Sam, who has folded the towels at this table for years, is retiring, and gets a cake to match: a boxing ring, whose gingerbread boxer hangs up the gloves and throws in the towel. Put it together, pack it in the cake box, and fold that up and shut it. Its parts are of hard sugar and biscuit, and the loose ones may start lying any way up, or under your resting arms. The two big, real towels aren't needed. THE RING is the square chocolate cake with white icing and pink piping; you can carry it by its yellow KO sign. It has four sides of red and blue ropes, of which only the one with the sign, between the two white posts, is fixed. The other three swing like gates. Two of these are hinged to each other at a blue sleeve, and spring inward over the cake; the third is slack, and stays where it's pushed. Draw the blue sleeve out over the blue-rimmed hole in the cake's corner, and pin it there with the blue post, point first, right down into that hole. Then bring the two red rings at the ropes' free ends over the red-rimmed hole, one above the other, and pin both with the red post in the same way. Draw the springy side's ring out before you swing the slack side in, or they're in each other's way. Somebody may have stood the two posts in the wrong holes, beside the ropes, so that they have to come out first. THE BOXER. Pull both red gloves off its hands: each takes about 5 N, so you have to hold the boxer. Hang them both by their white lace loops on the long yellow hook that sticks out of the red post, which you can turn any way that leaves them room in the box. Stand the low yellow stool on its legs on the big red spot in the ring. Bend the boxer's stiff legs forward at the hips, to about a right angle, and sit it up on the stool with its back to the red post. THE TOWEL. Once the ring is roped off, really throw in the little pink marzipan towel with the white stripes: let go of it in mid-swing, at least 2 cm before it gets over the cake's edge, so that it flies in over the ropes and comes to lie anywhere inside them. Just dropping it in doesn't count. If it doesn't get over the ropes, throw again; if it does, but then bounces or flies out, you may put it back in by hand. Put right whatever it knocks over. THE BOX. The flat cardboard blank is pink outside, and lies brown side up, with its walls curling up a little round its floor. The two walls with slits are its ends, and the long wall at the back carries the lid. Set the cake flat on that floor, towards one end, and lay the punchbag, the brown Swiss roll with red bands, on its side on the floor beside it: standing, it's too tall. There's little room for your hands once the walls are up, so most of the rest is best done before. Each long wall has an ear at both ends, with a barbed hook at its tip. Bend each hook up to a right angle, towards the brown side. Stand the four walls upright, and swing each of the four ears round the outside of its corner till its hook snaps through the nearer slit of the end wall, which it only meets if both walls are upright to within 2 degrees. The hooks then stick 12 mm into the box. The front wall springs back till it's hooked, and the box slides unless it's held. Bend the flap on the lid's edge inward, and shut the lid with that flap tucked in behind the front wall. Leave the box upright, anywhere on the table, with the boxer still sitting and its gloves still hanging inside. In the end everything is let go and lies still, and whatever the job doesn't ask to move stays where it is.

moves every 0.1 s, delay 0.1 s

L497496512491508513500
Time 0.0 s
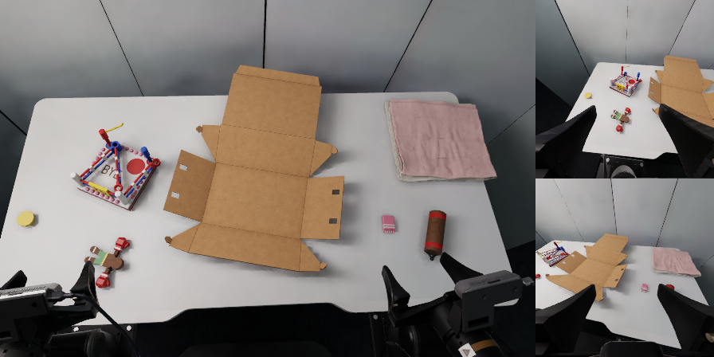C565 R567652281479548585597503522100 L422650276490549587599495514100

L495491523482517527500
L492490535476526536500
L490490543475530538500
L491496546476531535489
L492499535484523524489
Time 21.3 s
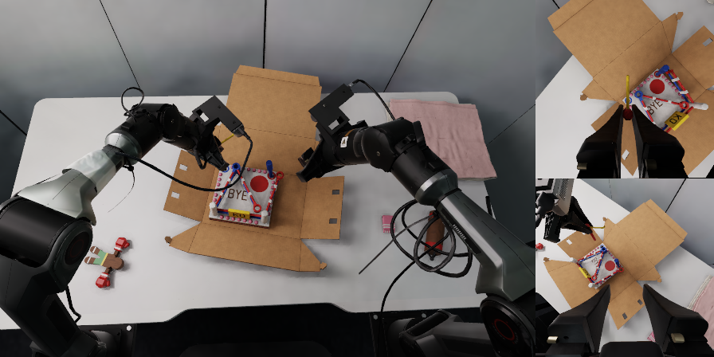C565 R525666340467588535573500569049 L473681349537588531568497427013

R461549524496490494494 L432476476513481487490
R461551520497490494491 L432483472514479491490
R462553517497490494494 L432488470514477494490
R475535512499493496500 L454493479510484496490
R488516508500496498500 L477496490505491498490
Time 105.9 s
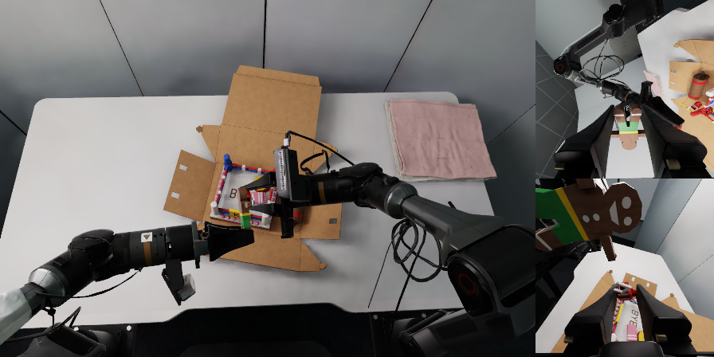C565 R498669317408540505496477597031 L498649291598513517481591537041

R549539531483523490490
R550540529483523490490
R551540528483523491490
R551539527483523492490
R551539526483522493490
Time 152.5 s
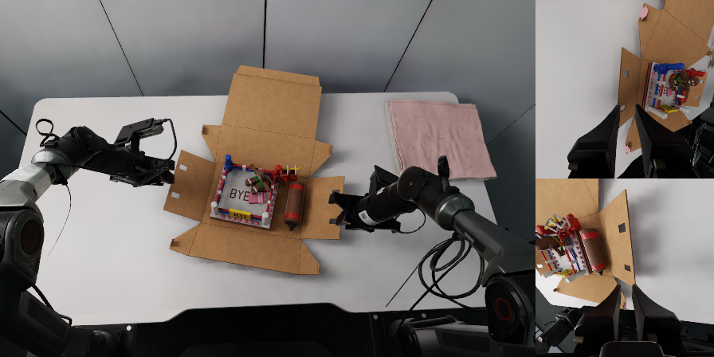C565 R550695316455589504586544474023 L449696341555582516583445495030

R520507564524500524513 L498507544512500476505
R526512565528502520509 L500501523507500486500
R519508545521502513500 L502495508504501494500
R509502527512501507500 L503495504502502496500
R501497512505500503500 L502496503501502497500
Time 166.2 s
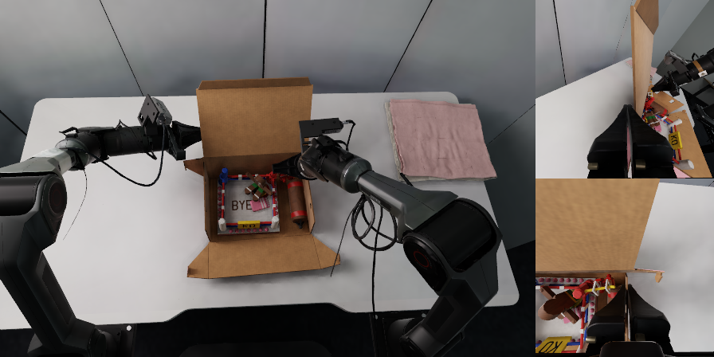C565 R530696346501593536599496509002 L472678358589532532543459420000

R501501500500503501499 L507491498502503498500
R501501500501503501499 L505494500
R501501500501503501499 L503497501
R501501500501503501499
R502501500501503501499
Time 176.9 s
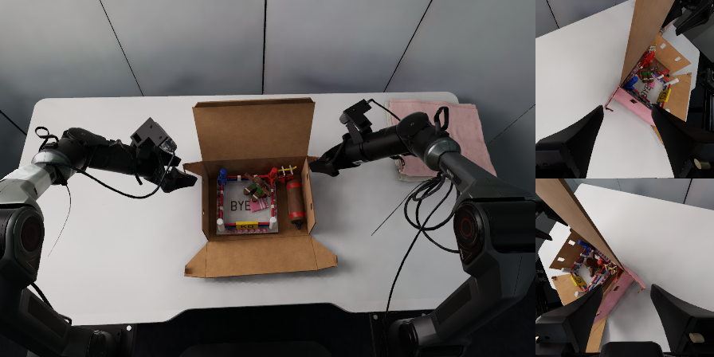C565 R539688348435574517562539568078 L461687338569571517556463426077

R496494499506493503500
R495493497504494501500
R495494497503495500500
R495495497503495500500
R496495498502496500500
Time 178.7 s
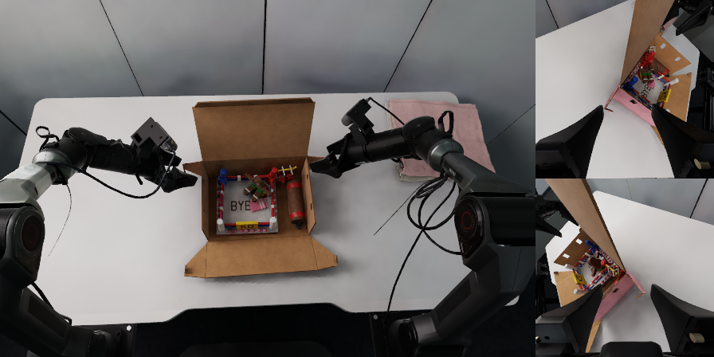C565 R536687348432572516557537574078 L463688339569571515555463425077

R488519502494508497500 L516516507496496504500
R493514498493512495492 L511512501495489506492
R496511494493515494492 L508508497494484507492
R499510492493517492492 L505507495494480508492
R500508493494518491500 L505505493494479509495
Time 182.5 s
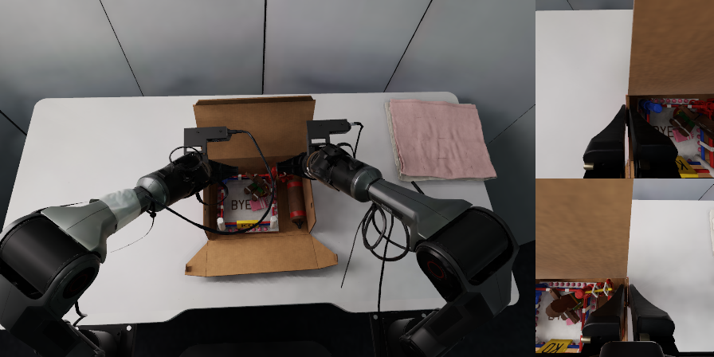C565 R531694348496589546600501508019 L470694341497589545600500507005

R502499498
R503498498
R503498498
R503486489
R503474481498501499500
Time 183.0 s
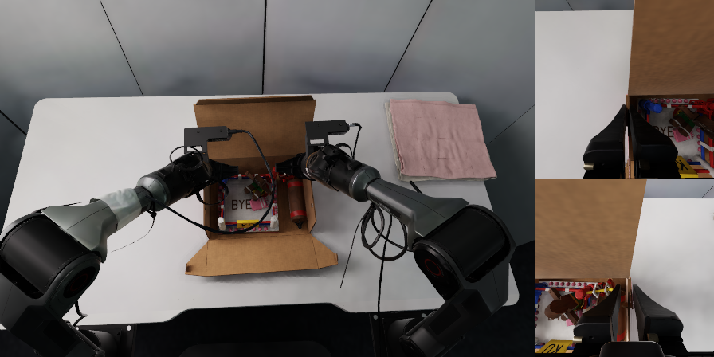C565 R531694347496589545600501508020 L470694341497589545600500507005

R503472464493501500500 L500500500501500499516
R504476451489500500500 L500500500501500499516
R504491441482499500500 L502487489500502501511
R503502437477499499500 L500476478499505504500
R502513447479499498505 L505472460501513510500
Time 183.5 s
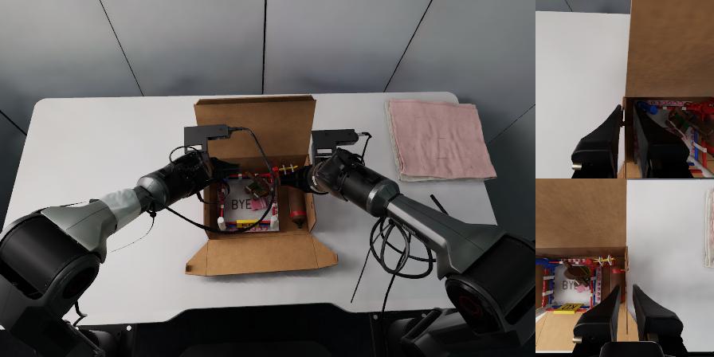C565 R533687329497596529600501507020 L472691341499588547600497508020

R501518458482499498505 L511475445501522514500
R501521478489499499500 L512488434501529520500
R500523491495499500500 L509496432502532525500
R500518498 L505504432504535528505
R499511500 L503508434505536530505
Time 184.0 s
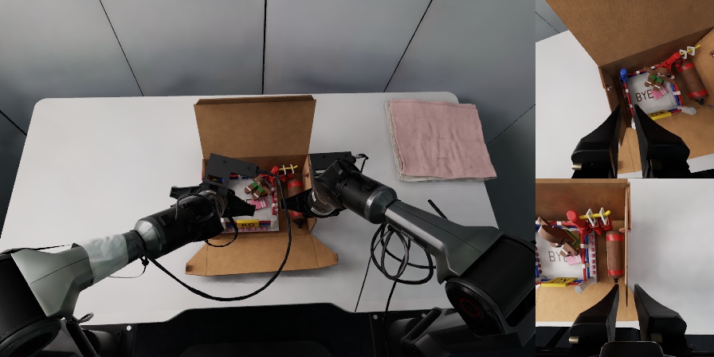C565 R533694318499599514600500508024 L482684317502586551594516470022

R498504501500500500476 L500513437506537532507
R498502501500500500476 L500517440508538534505
R498502501500500500490 L498522445510539536506
R499502501 L497527450512539537500
R499502501 L495534455514538539506
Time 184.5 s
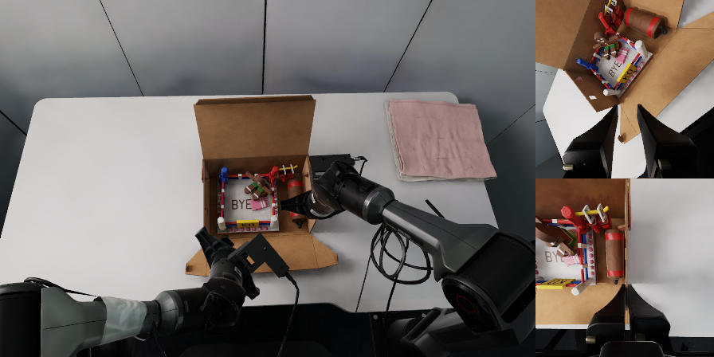C565 R533695318499599514600500507002 L489692291499581558551550431032

R499502501 L495537459516537539500
R499502501 L492524477513524528500
R499502501 L489509494509512517500
R499501501 L488498505506503509500
R499501501 L487495508506501507500
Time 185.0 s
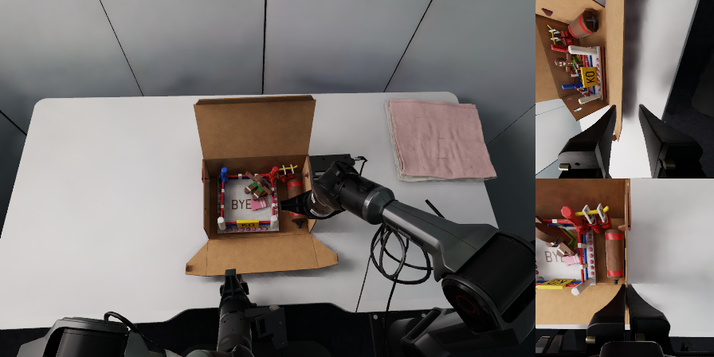C565 R533695318499599514600500507002 L491703279497575566511566426036

R499501501 L487495507505500507500
R499501501 L487495507505500507500
R499501501 L489497506504501506500
R499501501 L492499503502500504500
R499501501 L496500501
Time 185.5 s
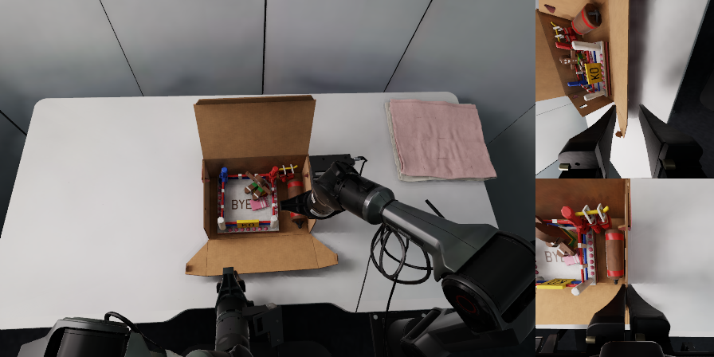C565 R533695318499599514600500507002 L488702281493572569507570429036

hold
hold
R499501501
R499501501 L499507508
R499501501 L498513516
R499501501 L498519522500501499500
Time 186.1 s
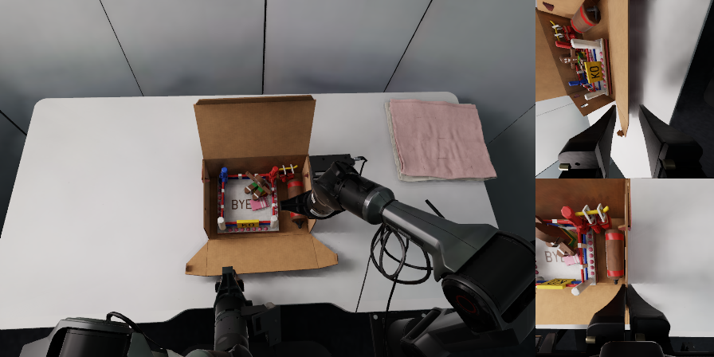C565 R533695318499599514600500507002 L487703283492571570505571430036

R499501501 L499521524
R499501501 L501515516
R499501501 L503508507498500497500
R499501501 L503498505499500498481
R499501501 L502490507499499498481
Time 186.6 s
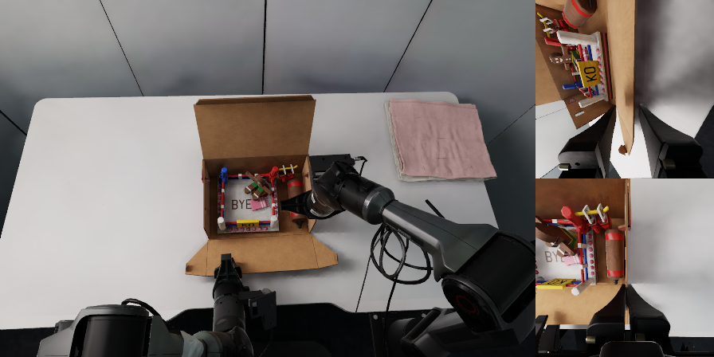C565 R533695318499599514600500507002 L486708289493570571505571430027

R499501501 L501486510498500498480
L502483512498499498488
R499501501 L501484513492499497490
L501486513486499498495
R499501501 L502490513480500498500
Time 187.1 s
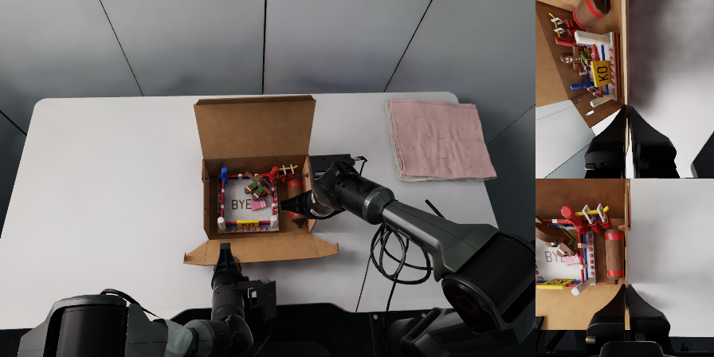C565 R533695318499599514600500507002 L486701294494574567505568426002

L502492511476500497500
L503493512475501497500
L503494513475501497498
L503495514475500496498
L503496515475501496498
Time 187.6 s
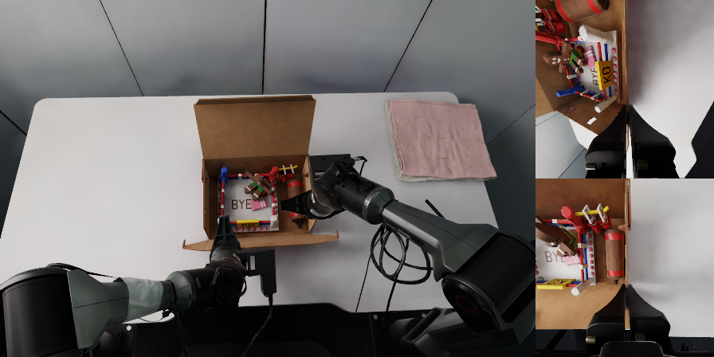C565 R533695318499599514600500507002 L485698299495592540506540409002

L503498510483501497498
L503500509485500497498
L502501509486499497498
L503501510485500498498
L503502507490500498498
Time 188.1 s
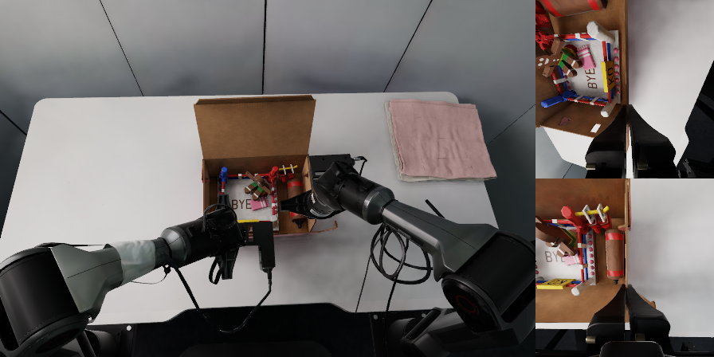C565 R533695318499599514600500507002 L485696303497598518507518402002

L503502506490500498498
L502502507490500498498
L503502509488500498498
L503503508488500498498
L503503506492499498498
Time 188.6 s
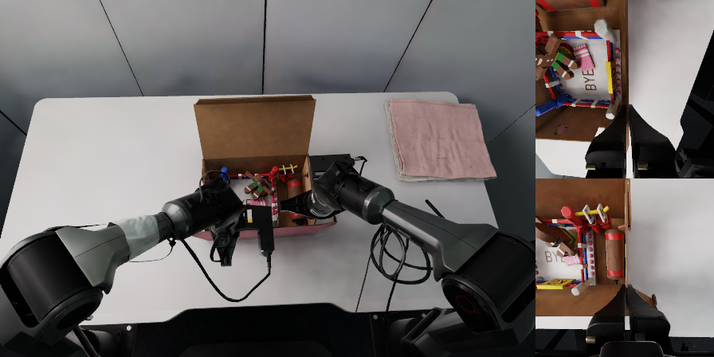C565 R533695318499599514600500507002 L485696306499600504507504400002

L503503503496499498498
L503503502
L503503502
L503503502
L503503502
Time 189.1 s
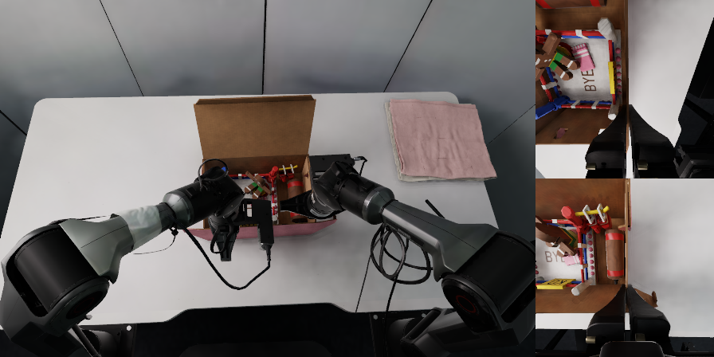C565 R533695318499599514600500507002 L485696307499600501507501400002

L503503501
L502503501
L503503501
L503503501
R499501501500500500518 L502503501
R499501501500500500518 L502503501
R499500501500500500512 L502503501
R500496501 L502503501
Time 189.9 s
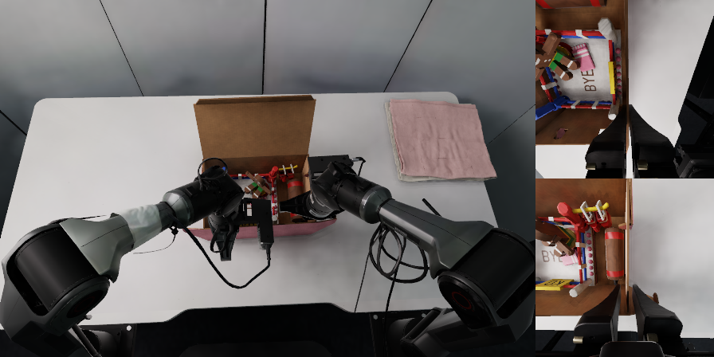C565 R533696318499599513600500508019 L485696307499600501507501400002

R500496501 L502503501
R500496501 L502503501
R500482498501501501500 L502503501
R501468496501502502500 L503503501
R504464492503511510500 L502503501
R506467488504520519500 L502503501
R508479486505530526509 L503503501
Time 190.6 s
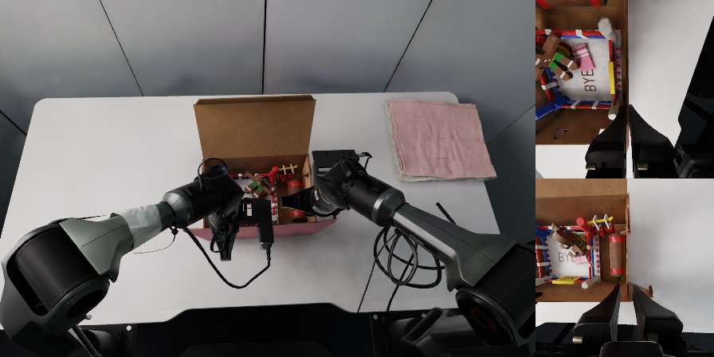C565 R533685317491598518600509501019 L485696307499600501507501400002

R510489486504537530509 L503503501
R512501488503541530540 L502503501
R513509489501543529540 L503503501
R509508494500530520535 L502503501
R505504498500516511516 L502503500
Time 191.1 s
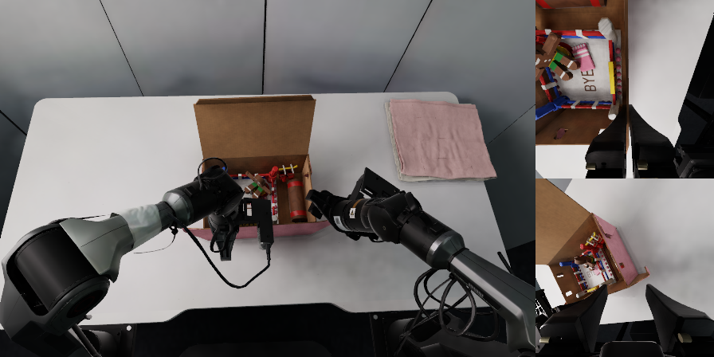C565 R538685312469589532578544454072 L485696307499600500507501400002

R502500501500506504505 L502503500
R502500500500503502500 L502503500
R502501499 L502503500
R502501499 L502503500
R502501499 L502503500
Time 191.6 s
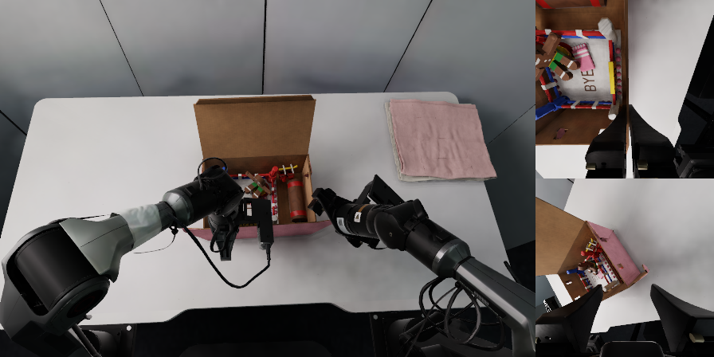C565 R538685312467588534574546452077 L485696307499600500507501400002

L502503500
L502503500
L502503500
L502503500
R497510504 L502503500
R494520508 L502503500
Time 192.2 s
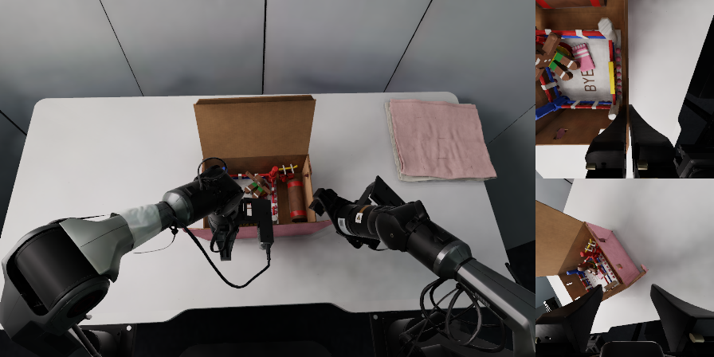C565 R538685312467588534573547451077 L485696307499600500507501400002

R492522510499496499500 L502503500
R492520510499491497500 L502503500
R493513509498486496490 L502503500
R493506510498483495490 L502503500
R493502508497480493490 L502503500
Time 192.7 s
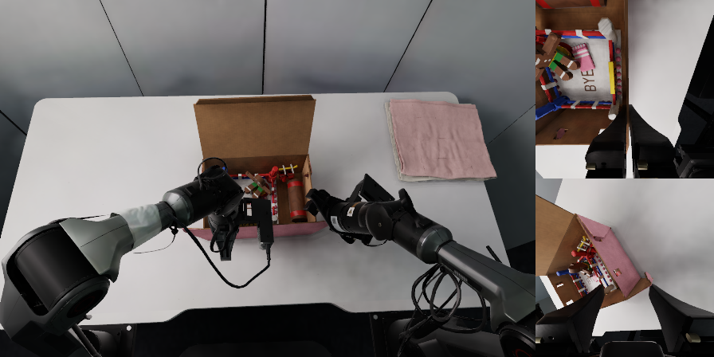C565 R536692315466590529579544457068 L485696307499600500507501400002

R493502506496478491495 L502503500
R493502504496476488492 L502503500
R494503503496474486493 L502503500
R496503502497474483488 L502503500
R496503502498475482491 L502503500
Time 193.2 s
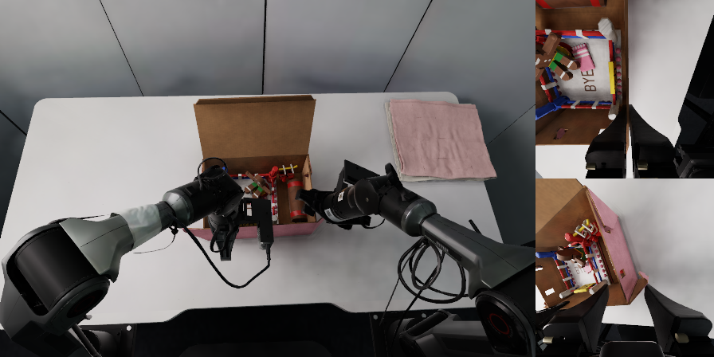C565 R534693316474596513594528481053 L485696307499600500507501400002

R496502501499477481486 L502503500
R497502501499480480489 L502503500
R498501502500486482476 L502503500
R499500503500492485481 L502503500
R498500503500496491481 L502503500
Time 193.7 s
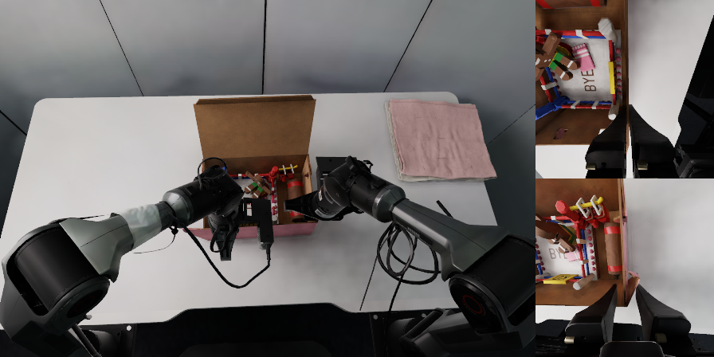C565 R534695316496600508600504505021 L485696307499600500507500400002

R497499503500498496489 L502503500
R496499502500499499494 L502503500
R496499502 L502503500
R496499502 L502503500
R497499502 L502503500
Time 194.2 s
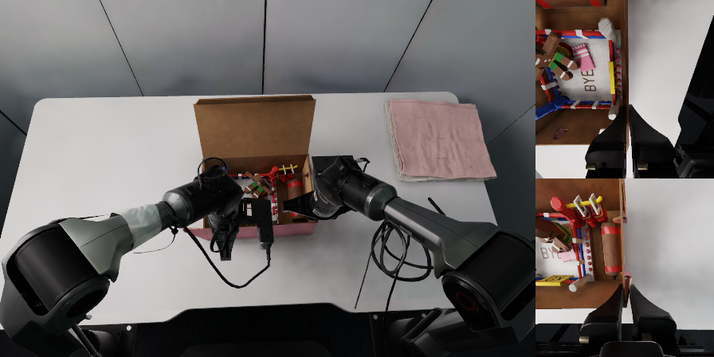C565 R534695317499600508600501506010 L485696307499600500507500400002

R497499502501499499490 L502503500
R497499502501499500490 L502503500
L502503500
L502503500
L502503500
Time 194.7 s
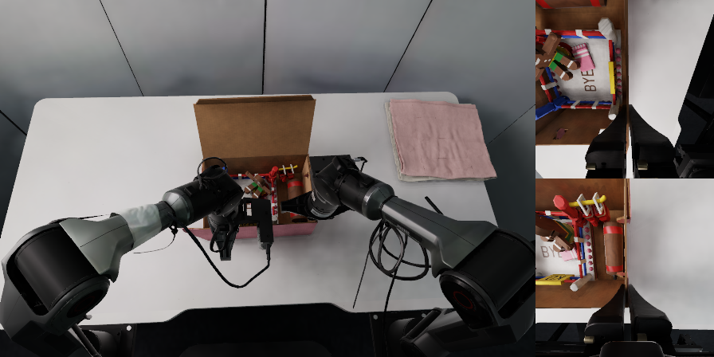C565 R534694317499600508600500507005 L485696307499600500507500400002

L502503500
L502503500
L502503500
L502503500
L502503500
L502503500
L502503500
L502503500
L502503500499499500518
L502503500499499500518
L502502501500500499512
L503496503
L502495503
L501496503
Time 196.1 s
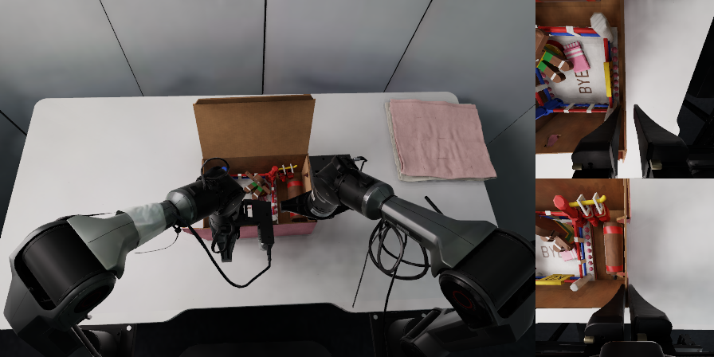C565 R534694317499600508600500507005 L485698306498600498508498400019

L501496503
L500480502501498499500
L499465501501496499500
L495464502503480495500
L490470501505465492500
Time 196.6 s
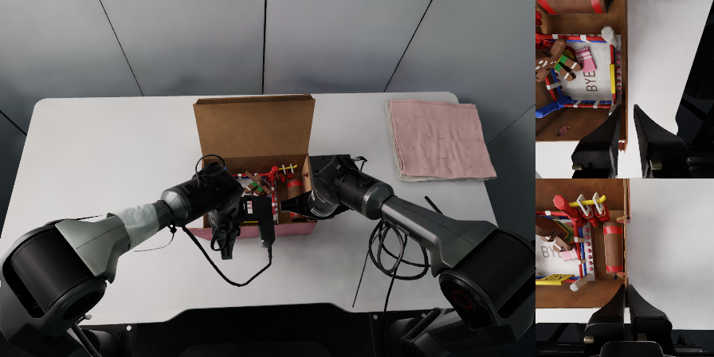C565 R534694317499600508600500507005 L485690307502600501512501401019

L487480501505452488500
L485488499504446486500
L486492501503444484513
L487493501503443483513
L487494501501443482517
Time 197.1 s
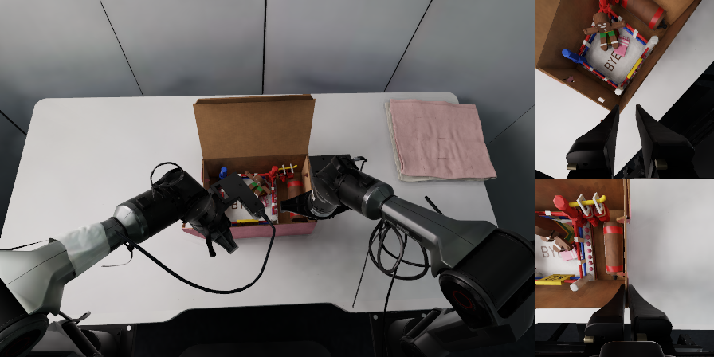C565 R534694317499600508600500507005 L479684306514598514574499433031

L486495502500444480512
L485497503499445479517
L485499502498445478512
L486501501496445477517
L486502501495446476512
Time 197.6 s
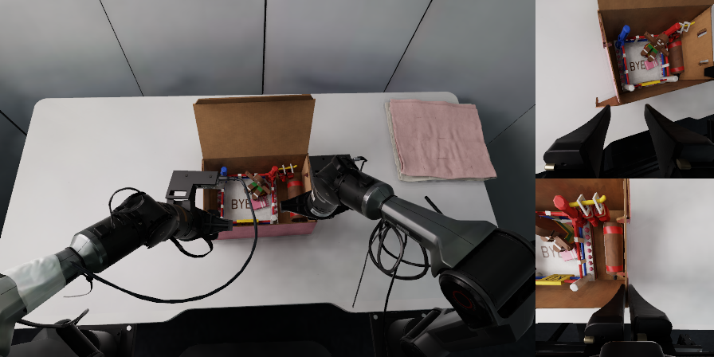C565 R534694317499600508600500507005 L473683306524593529596473504060

L486504501493447476517
L486507501492447475512
L491505501495464483506
L496502502498481491500
L499500502500494497500
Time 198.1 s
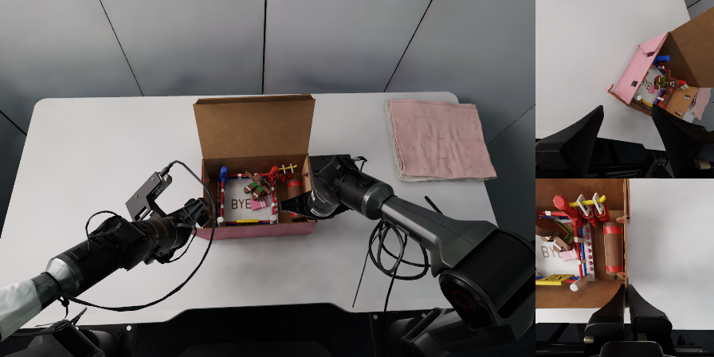C565 R534694317499600508600500507005 L469685306528588538566453559077

L499500502
hold
hold
L502510505
L504519510
